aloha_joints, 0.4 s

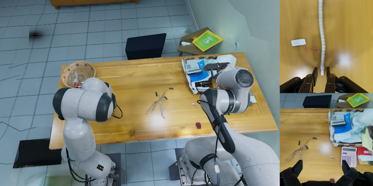R joints -2 -64 -9 -163 -5 128 -6, 351 -356 396, 48 1 -88, 1 -100 -1, 89. L joints -30 16 16 -152 -21 167 -82, 403 234 19, 0 0 -100, 100 -6 0, 24. Camera -130 39 1227, 48 -2 -88, -7 -100 -2
[-0.531, 0.276, 0.287, -2.658, -0.359, 2.907, -1.429, 0.27, -0.027, -1.113, -0.155, -2.850, -0.091, 2.235, -0.106, 1.00]

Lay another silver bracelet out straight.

[-0.617, 0.159, 0.389, -2.684, -0.196, 2.823, -1.515, 0.27, -0.027, -1.113, -0.155, -2.850, -0.091, 2.235, -0.106, 1.00]
